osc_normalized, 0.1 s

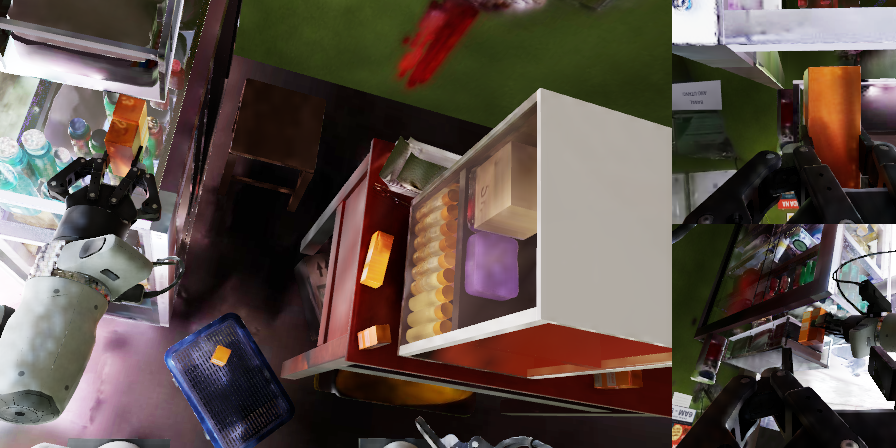R 99 26 1274, 68 34 -65, -59 79 -20, 58. L 454 310 1037, 96 -13 -26, 14 99 0, 32. Camera 129 216 1751, 33 -26 -91, 1 -96 27

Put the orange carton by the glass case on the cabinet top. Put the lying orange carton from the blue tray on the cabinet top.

[-0.055, 0.059, -0.011, -0.048, -0.046, -0.027, -0.29, 0.000, 0.000, 0.000, 0.000, 0.000, 0.000, -0.22]
